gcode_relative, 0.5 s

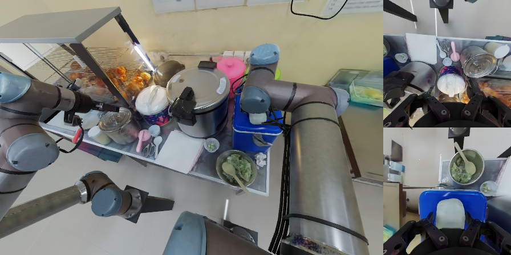R 550 -290 317, 8 -21 -97, -6 97 -22, 87. L 372 378 432, 50 2 -87, -3 100 0, 88. Camera 122 -164 847, 47 27 -84, 29 -95 -14

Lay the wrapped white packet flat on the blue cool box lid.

T1 G91 G1 X-1.7 Y4.3 Z17.6 A0.0 B0.0 C0.0 S87.4
